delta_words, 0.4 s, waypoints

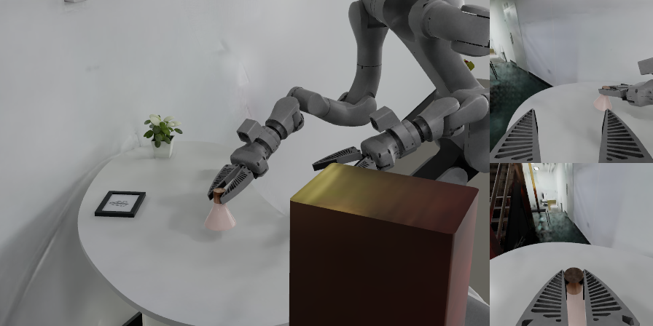R -67 709 1620, -57 43 -70, -78 0 63, 32. L 198 627 1549, -89 36 -29, -31 -1 95, 119. Camera 832, 0 36 93, 100 0 0

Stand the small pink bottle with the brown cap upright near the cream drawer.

R right 16 down 3 near 106 tipnear 1 ccw 10 close 11
